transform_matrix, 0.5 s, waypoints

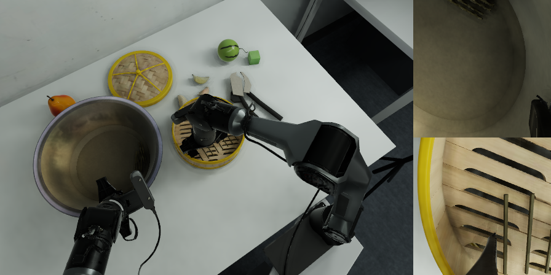R 354 -136 50, -2 -1 -100, -1 -100 1, 68. L 332 137 92, 33 -1 -94, -94 10 -33, 6. Camera 144 1 783, 29 -20 -94, -54 -84 1
right matrix: 1.000 -0.012 -0.017 0.354 -0.012 -1.000 -0.010 -0.136 -0.017 0.011 -1.000 0.050; gripper: 0.068
left matrix: -0.094 -0.938 0.333 0.332 -0.995 0.096 -0.011 0.137 -0.022 -0.332 -0.943 0.092; gripper: 0.006

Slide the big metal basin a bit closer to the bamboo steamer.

right matrix: 1.000 -0.010 -0.017 0.354 -0.011 -1.000 -0.010 -0.136 -0.017 0.010 -1.000 0.050
left matrix: -0.094 -0.938 0.333 0.326 -0.995 0.096 -0.011 0.116 -0.022 -0.332 -0.943 0.092; gripper: 0.000
